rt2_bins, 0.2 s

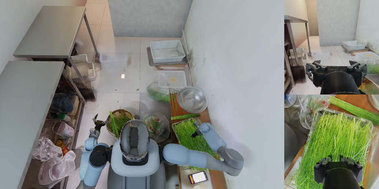R 240 -541 414, 5 4 -100, 56 -83 -1, 23. L 390 312 584, 95 -15 -27, -16 -99 -1, 104. Camera -124 -21 1841, 50 -2 -86, 0 -100 2

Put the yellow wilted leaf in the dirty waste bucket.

0 128 128 124 128 128 128 199 128 128 128 128 128 128 0
